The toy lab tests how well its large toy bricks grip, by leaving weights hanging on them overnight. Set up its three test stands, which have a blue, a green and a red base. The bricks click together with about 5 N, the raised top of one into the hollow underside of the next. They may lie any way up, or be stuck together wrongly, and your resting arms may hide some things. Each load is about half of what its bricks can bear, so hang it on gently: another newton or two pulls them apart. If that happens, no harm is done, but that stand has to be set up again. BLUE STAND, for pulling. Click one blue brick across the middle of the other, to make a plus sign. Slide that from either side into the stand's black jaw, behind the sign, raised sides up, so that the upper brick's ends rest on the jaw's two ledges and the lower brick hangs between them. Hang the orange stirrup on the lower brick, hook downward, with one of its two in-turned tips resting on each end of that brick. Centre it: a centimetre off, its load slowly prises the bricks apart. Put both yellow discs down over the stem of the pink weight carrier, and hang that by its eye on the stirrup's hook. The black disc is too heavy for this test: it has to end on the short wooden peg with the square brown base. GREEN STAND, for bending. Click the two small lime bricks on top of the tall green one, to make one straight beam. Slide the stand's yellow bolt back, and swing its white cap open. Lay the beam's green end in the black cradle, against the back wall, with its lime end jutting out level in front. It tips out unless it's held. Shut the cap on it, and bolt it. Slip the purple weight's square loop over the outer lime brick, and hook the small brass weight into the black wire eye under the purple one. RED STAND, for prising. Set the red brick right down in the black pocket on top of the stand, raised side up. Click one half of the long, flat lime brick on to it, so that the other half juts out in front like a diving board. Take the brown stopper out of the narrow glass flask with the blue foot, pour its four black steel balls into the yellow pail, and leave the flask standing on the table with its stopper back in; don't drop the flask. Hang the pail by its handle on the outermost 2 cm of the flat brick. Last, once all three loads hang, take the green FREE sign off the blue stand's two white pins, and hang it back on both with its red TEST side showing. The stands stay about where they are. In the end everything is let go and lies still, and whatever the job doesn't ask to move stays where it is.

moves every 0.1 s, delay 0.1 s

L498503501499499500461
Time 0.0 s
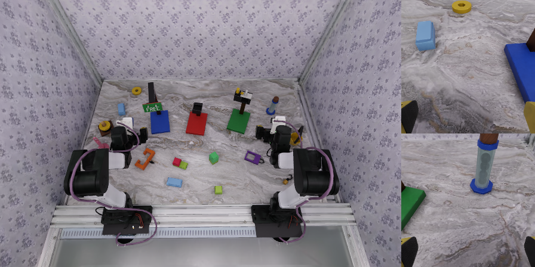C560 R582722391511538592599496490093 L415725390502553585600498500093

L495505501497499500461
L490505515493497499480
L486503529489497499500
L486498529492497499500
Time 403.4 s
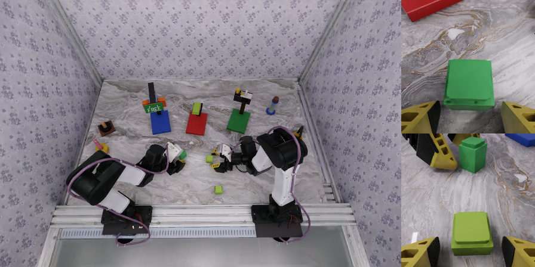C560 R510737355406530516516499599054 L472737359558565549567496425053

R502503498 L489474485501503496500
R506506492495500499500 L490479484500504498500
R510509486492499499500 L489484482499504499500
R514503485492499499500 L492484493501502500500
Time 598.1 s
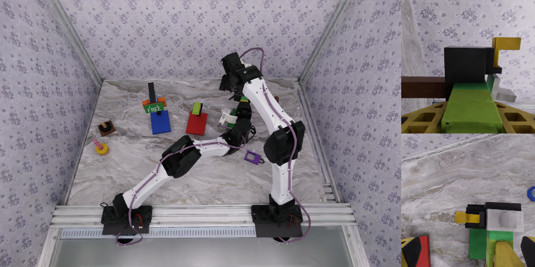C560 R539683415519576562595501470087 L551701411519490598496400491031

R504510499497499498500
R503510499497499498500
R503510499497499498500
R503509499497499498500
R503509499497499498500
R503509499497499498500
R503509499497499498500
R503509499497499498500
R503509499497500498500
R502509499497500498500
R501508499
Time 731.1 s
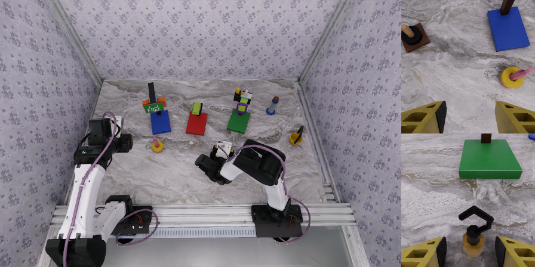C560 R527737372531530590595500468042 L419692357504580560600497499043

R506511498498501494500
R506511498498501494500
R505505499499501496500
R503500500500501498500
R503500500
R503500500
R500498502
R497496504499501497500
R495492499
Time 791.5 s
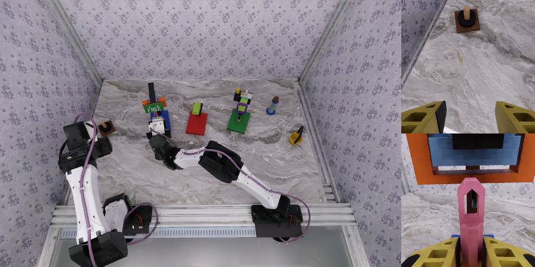C560 R448709397482494598598501518016 L400689347484582555594496533043

R500497500
R500497500
R500497500
R500497500
R500497500
R500497500
R500498500
R500499500
R500501503
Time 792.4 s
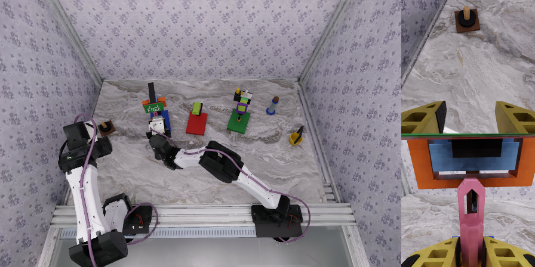C560 R448708397482494598598501518016 L400689347484582555594496533043

R500503506500501499490
R500504507
R500507509499502498490
R500513509498502496490
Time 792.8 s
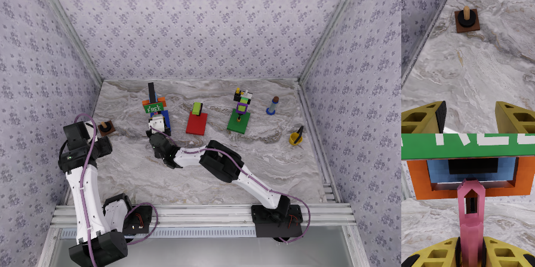C560 R448706398483492598598503517016 L400689347484582555594496533043

R500518509498501495490
R500518508498501496490
R500518506498501496490
R499518505498501497490
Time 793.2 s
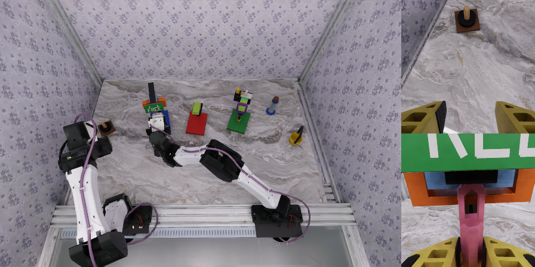C560 R449706399483493598599502517016 L400689347484582555594496533043

R499518505499501497490
R499518504499501497490
R499518504499501497490
R499518504499501497490
R499518504499501497490
R499518504499501497490
R499518504499501497490
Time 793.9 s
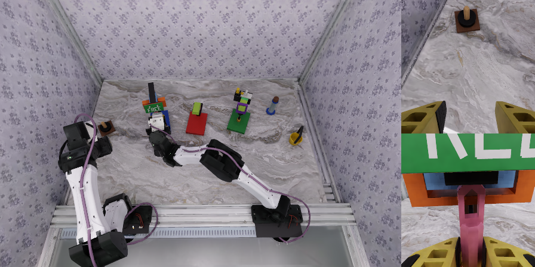C560 R448706400483493598599502517016 L400689347484582555594496533043

R500518503499501497490
R501517502499501496490
R501517500498501496490
R501517499498500496490
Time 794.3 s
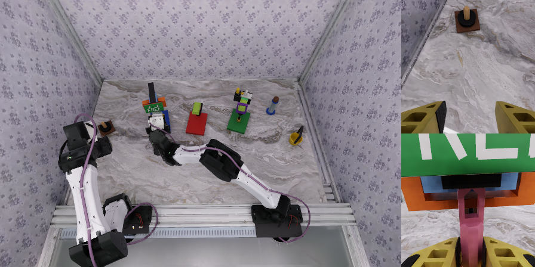C560 R448706401484493598599503516016 L400689347484582555594496533043

R501517499498500496490
R501517499498500496490
R501517499498500496490
R501517499498500496490
R501517499498500496490
R501517498498500496490
R501517498498500496490
R501516498498500496490
R501515498498500496490
R501515498498500496490
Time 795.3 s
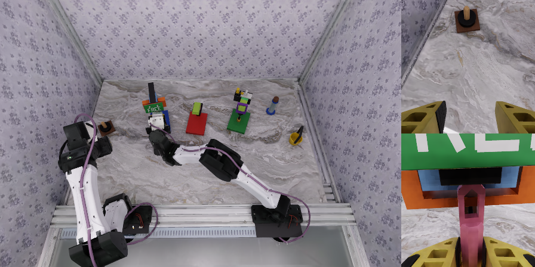C560 R448706401484493598599503516016 L400689347484582555594496533043

R501515498498500496490
R501515498498500496490
R501515498498500496490
R501514498499500496490
R501512498499500497490
R501509498
R501506498
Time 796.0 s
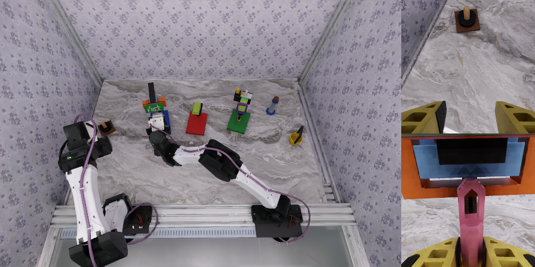C560 R448708401484494599599502516016 L400689347484582555594496533043

R501505498
R501505498
R501505498
R501504499
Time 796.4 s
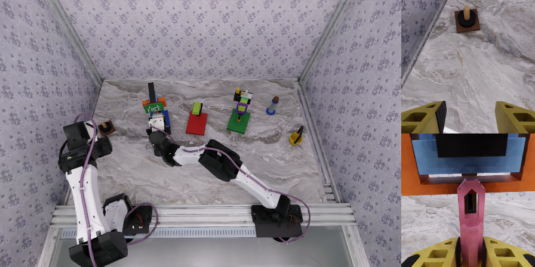C560 R448709401484494599599501516016 L400689347484582555594496533043

hold
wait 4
R499502502500499499490
R499504504500498499490
R499504505
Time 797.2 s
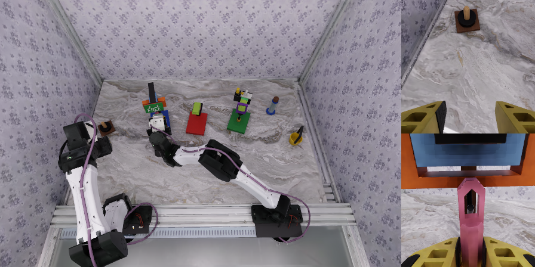C560 R449710401484495599599500516016 L400689347484582555594496533043

R499502504
R499499504
R499497504
R499496503
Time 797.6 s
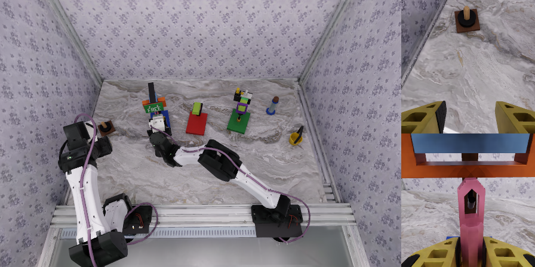C560 R448712401483495598599499517016 L400689347484582555594496533043

R499496503
R499496503
R500496503
R499496503
R500496503
R500496503
R500496502
R500496502
R500497502
R500496502
R500496502
R499496502
R500496502
R500496502
R500496502
R500496502
R500496502
R500497502
R500497502
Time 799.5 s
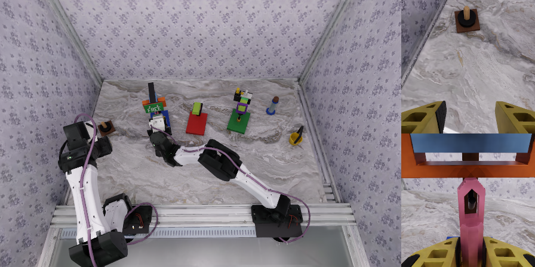C560 R448712402482495598598499518016 L400689347484582555594496533043

R499497501
R499497500
R499496500
R499496500
R499497500
R499497500
R499497500
R499496500
R499497500
R499497500
R499497500
R499496500
R499496500
R499497500
R499497500
R499497500
R499497500
R499497500
R499497500
R499497500
R499497500
R499497500
R499497500
R499497500
R499497500
R499497500
R499497500
R499498500
hold
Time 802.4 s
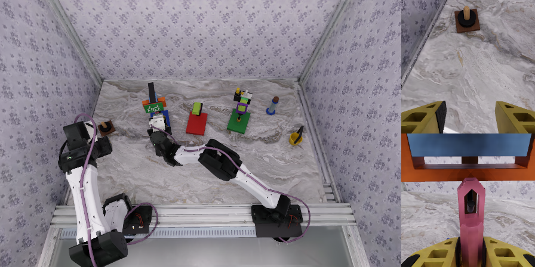C560 R448711402482495598598499518016 L400689347484582555594496533043

hold
hold
hold
R500501500
R500501501
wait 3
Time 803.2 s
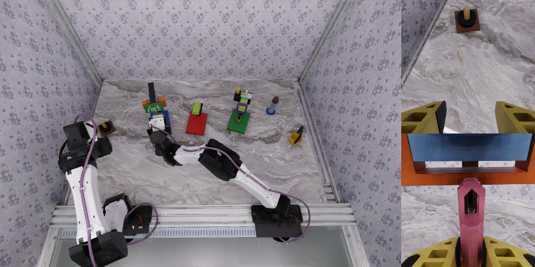C560 R448711402482494598598500518016 L400689347484582555594496533043

R500502501
R500502501
R500502501
R500502500
R501503500
R501502500
R501502500
R501502500
R501502500
R501502500
R501502500
R501502500
R501502500
hold
R501502500
R500502500
hold
R500502500
R501502500
R501502500
hold
hold
R500502500
R501502500
hold
hold
hold
hold
R501502500
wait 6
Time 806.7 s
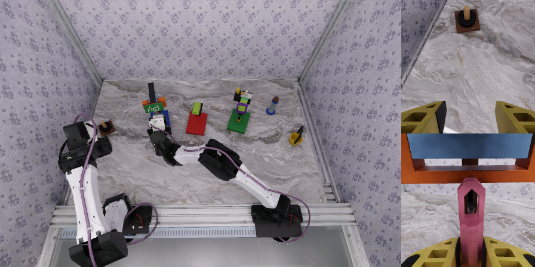C560 R448711402482495598598499518016 L400689347484582555594496533043

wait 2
R499500501
R499501502
R499501502
R499501502
R498499501
R498498501
R498497501
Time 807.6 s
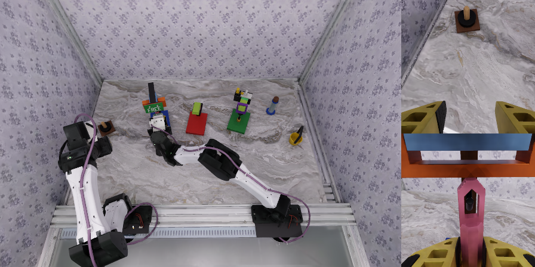C560 R449712403482495598598499518016 L400689347484582555594496533043

R498497501
R498497501
R498497501
R498496501
R498495501
R498495501
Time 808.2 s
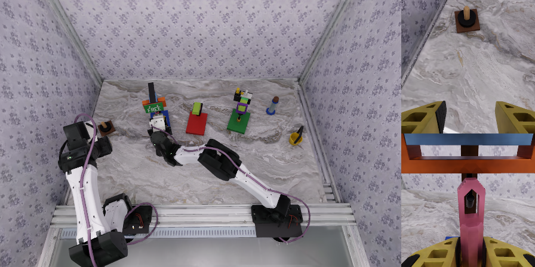C560 R449713403482495598598499518016 L400689347484582555594496533043

R499495501
R499497500
hold
hold
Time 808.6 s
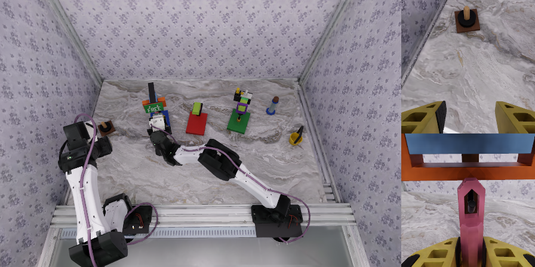C560 R448712403482495598598500518016 L400689347484582555594496533043

R499500502
R499501503
R499503505
R499505506
R499505504
R500503502
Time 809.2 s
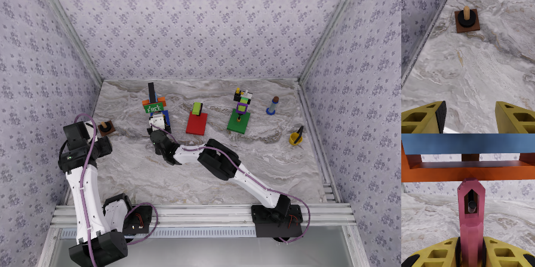C560 R448712404483494598598500517016 L400689347484582555594496533043

R500502500
hold
hold
hold
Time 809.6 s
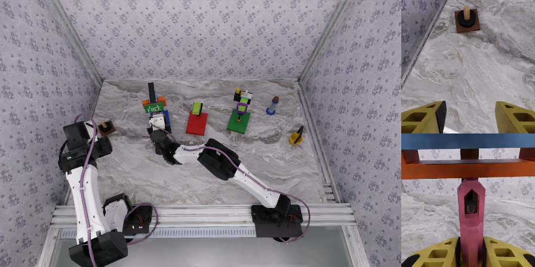C560 R448712405483494598598500517016 L400689347484582555594496533043

R499503501499501500490
R499504503
R499506504
R500508505
R500509506
R500509506
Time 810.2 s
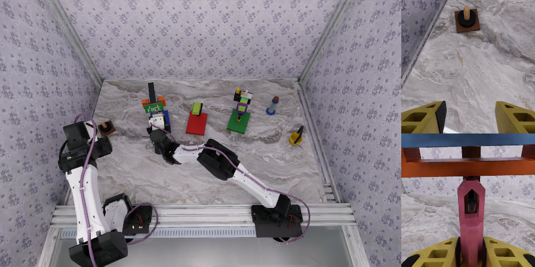C560 R447713405483493598599501517016 L400689347484582555594496533043

R500509505499501499490
R499509505
R499508503
R500506502
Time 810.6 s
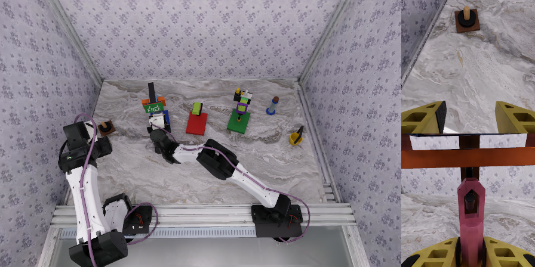C560 R447715407484493598599501516016 L400689347484582555594496533043

R500504501
R500504501
R500503501
R500504501
R500504501
R500504501
R500504501
R500504501
R501504501
R501504501
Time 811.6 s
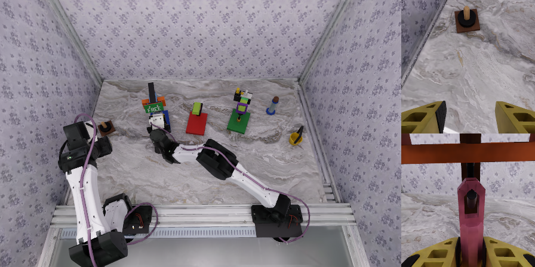C560 R447715407484494598599501516016 L400689347484582555594496533043

R501503500
R500502500
hold
hold
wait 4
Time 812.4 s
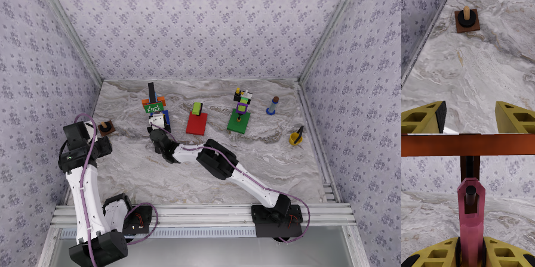C560 R447716408484494599599500516016 L400689347484582555594496533043

hold
R500501500
R500502500
R500504500
R500504500
R500503500
R500503500
R500503500
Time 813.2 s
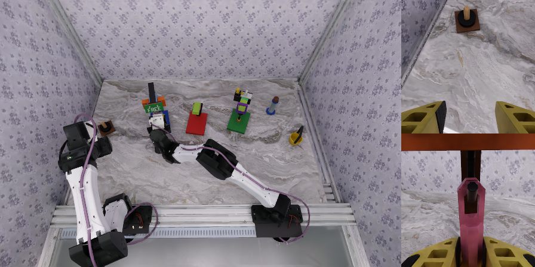C560 R447716408484494599599500516016 L400689347484582555594496533043

R500503500
R501503499500500499540
R501503499500500499540
R501503499500500499540
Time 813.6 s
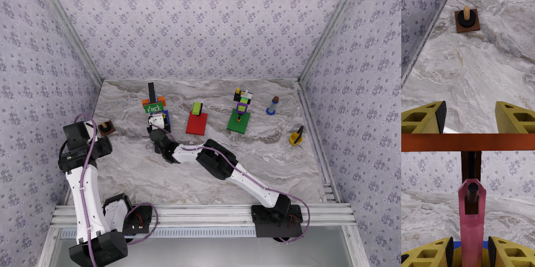C560 R447716408484494599599500516054 L400689347484582555594496533043

R501503499500500499524
R501503499500500499515
R501503499
R501503499
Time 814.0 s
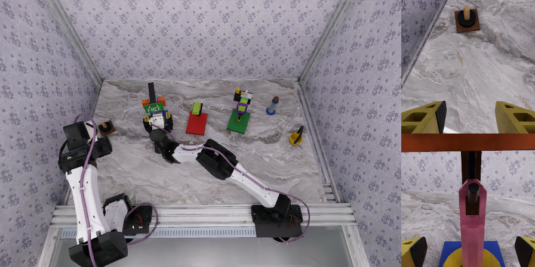C560 R447716408484494599599500516077 L400689347484582555594496533043

R501503499
R501503499
R501503499
R501503499
R501504499
R501504499
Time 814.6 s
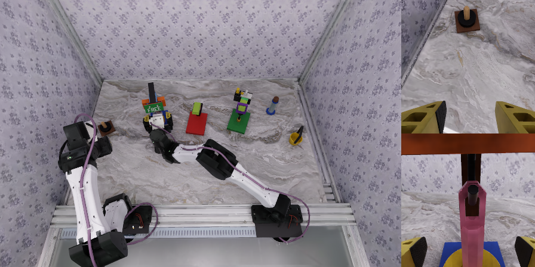C560 R447716408484494599599501516077 L400689347484582555594496533043

R501504499
R501505499
R501505499
R501505499
R501505500
R501505499
R501504499
R501504500
R501503500
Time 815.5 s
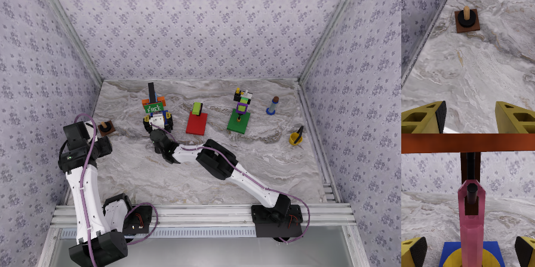C560 R447716408484494599599501516077 L400689347484582555594496533043

R500503500
R500503500
R500503500
R500503500
R500503500
R500503500
R500503500
R500503500
R500503500
R500503500
R500503500
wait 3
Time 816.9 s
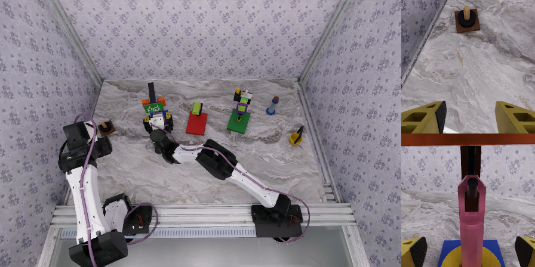C560 R447717408484494599599500516077 L400689347484582555594496533043

hold
R500491493500501501500
R499483487501502501500
R503484473
R507481462500502502500
R508473454501502504500
R507456454504502509500
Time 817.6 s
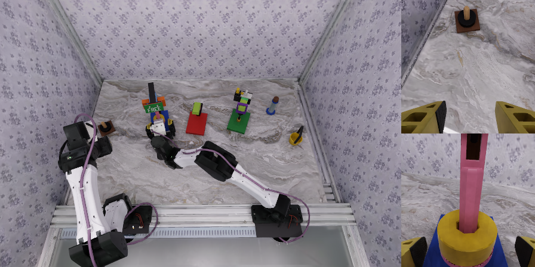C560 R449725400483500598598491517077 L400689347484582555594496533043

R507444460506503513474
R508443465505505513474
R506444466504505510487
R504445464502505507500
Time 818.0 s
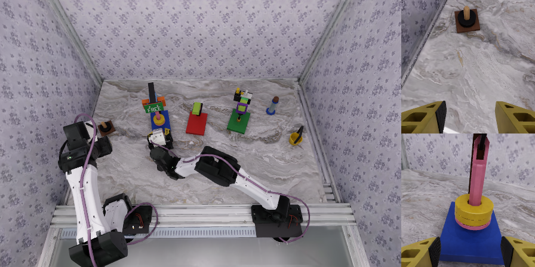C560 R450722387481499598598491519052 L400689347484582555594496533043

R503442462502504507500
R504441461502504506500
R506444462501505505500
R508457474500505504500
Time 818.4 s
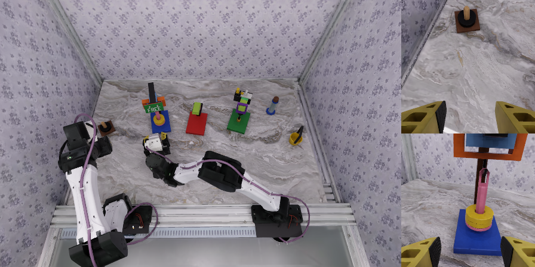C560 R448709374481496598598494519051 L400689347484582555594496533043

R510459474500505503500
R513460472500505502500
R515455466500505502500
R512458472500504504500
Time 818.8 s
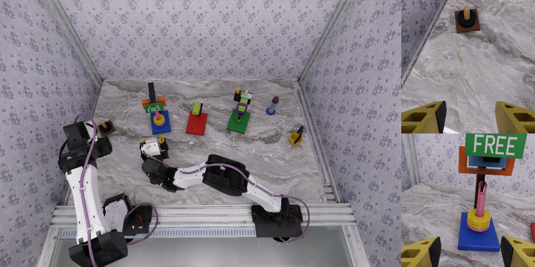C560 R448703366482497598598493518051 L400689347484582555594496533043

R519454477500504504500
R528453484500506503500
R534451484500507502500
R536452496500507503500
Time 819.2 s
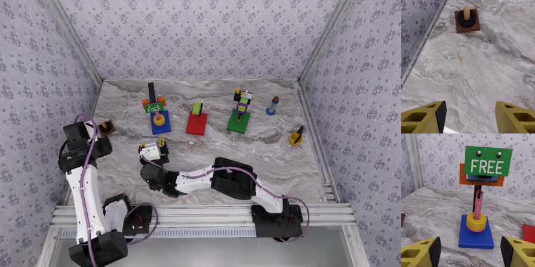C560 R452693361484496599598493516051 L400689347484582555594496533043

R536457504499505503500
R536465513499505502500
R537470519499505501500
R540472524499505501500
